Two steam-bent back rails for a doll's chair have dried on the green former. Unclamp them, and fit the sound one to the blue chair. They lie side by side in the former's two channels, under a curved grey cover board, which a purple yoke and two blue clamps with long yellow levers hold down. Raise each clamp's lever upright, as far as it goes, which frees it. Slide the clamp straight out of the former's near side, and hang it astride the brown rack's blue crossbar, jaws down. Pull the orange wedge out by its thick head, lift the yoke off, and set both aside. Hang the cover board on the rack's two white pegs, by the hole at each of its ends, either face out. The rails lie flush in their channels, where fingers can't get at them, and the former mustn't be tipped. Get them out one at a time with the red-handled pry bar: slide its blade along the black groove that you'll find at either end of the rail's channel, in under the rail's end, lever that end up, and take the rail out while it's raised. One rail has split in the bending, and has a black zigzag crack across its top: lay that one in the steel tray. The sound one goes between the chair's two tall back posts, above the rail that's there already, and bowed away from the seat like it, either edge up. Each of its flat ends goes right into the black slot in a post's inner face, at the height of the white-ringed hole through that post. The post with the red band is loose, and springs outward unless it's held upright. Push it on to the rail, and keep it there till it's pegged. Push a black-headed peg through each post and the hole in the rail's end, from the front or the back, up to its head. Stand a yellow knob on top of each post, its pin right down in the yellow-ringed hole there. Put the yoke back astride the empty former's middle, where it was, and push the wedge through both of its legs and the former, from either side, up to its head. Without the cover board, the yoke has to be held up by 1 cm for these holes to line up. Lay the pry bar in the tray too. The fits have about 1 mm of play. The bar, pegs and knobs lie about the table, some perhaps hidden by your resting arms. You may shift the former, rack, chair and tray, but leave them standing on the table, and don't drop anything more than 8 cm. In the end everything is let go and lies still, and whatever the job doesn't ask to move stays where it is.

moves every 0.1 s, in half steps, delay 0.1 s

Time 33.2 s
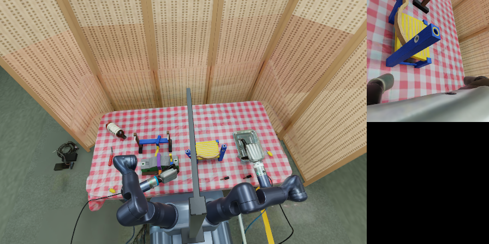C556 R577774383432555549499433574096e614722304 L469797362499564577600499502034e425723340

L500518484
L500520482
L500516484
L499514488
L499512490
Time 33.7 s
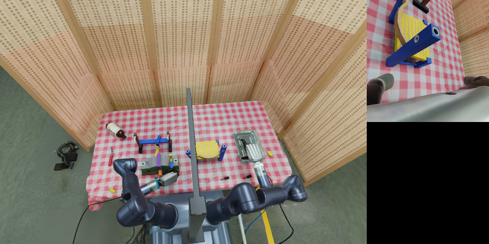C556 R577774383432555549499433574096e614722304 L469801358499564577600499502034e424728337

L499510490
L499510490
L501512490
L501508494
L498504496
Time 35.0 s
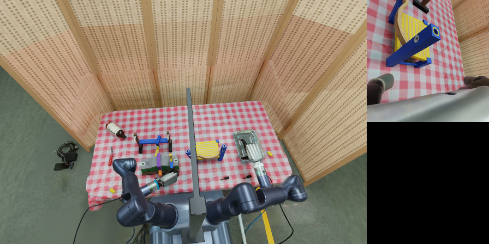C556 R577774383432555549499433574096e614722304 L469796359497561579600500504034e423726338

L502422562520490500500
L503434555518492500500
L501464530510496499500
L501486512
hold
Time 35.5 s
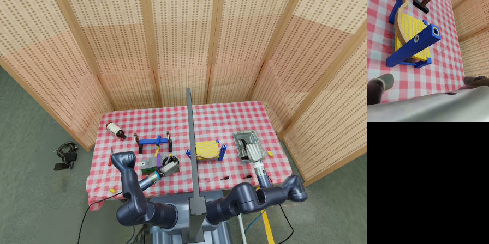C556 R577774383432555549499433574096e614722304 L470781370492550586600498510034e424717341

hold
L500508518
L499516534
L496518538
L499518532
L500510516500500500473
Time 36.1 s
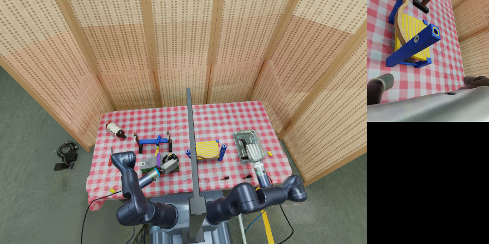C556 R577774383432555549499433574096e614722304 L469784376492550586599498510034e424717342

L502502504500500500473
L504500498500500500487
hold
hold
hold
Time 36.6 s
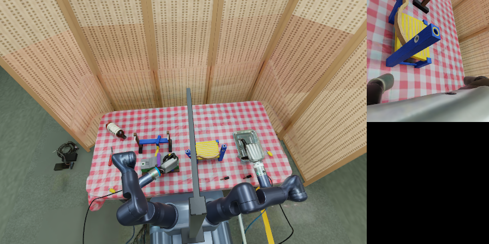C556 R577774383432555549499433574096e614722304 L469785377492550586599498510014e425716342

L499500510488500499500
L498500520478500498500
L500502522478502500500
L498506522478502500500
L497504514488500501531
L497502506500500504531
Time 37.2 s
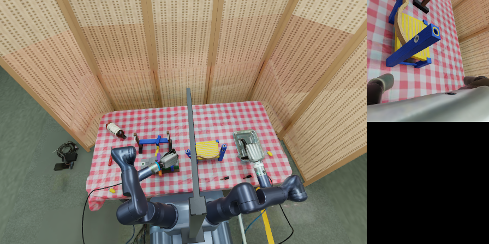C556 R577774383432555549499433574096e614722304 L469786381494564576599497510017e426708344

L498500502502500502517
L498500500500500500505
hold
hold
hold
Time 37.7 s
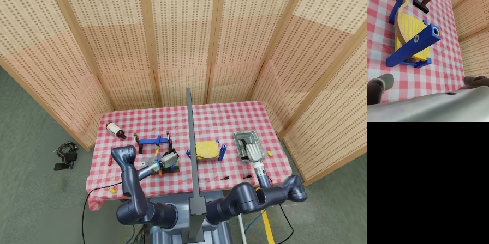C556 R577774383432555549499433574096e614722304 L469786382493564576599498510034e427708344

L501510474
L504518444
L508522442
L507534452
L504544456
L504548456
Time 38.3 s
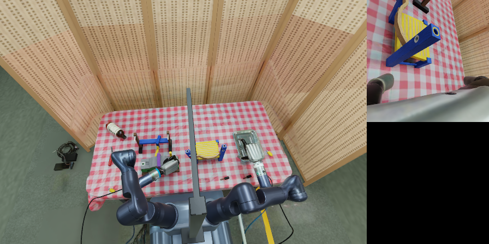C556 R577774383432555549499433574096e614722304 L470791371493564577599499510034e425715342

L503536466
L502522478
L502518482
L502518482
L502520482
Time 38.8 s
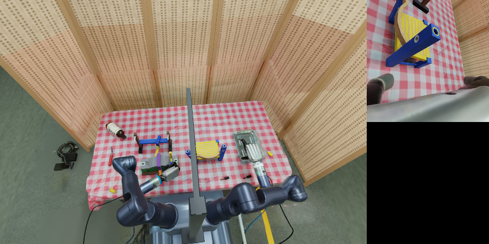C556 R577774383432555549499433574096e614722304 L471798365493564576599499510034e424724339

L501516486
L501512488
L501510488
L501510490
L501510490
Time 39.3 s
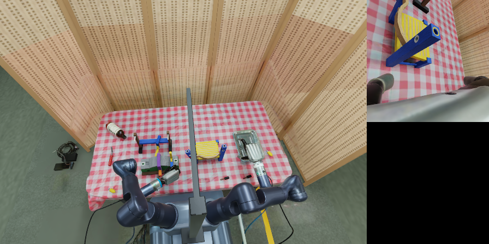C556 R577774383432555549499433574096e614722304 L471802362493564576599498510034e423729337

L501510490
L501508494
L500504496
hold
hold
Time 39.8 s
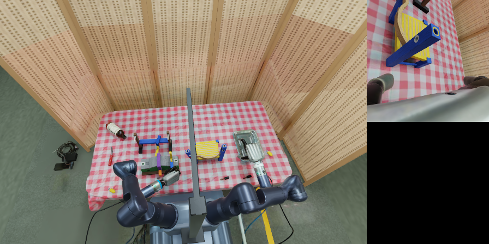C556 R577774383432555549499433574096e614722304 L471803360493564576599498510034e423730336

hold
L499508510
L500518520500500502500
L500520524
L502516522
L501508514502502502464
L502502504502502502464
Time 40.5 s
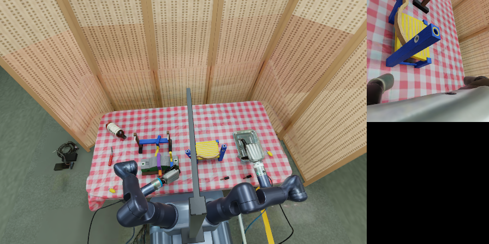C556 R577774383432555549499433574096e614722304 L471807365492564576599499510025e424731336

L502500500500500500488
L502500500500500500487
L502500500500500500487
L502500500500500500487
L503502488
L503502474
L504502460
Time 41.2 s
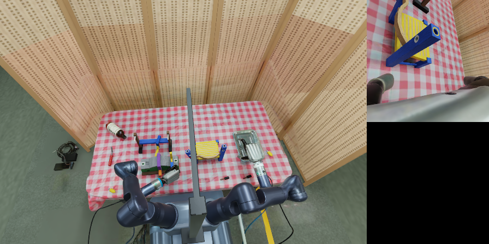C556 R577774383432555549499433574096e614722304 L471807364492563577600500510018e424732335

L504502458
L504502462
L500502476
L500502480
L502502480
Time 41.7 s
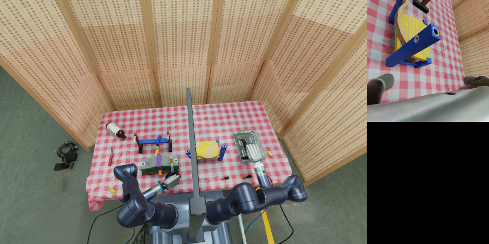C556 R577774383432555549499433574096e614722304 L472807356492563577600500510018e423735333

L502502480
L502502482
L502502482
L500500484
L499498488
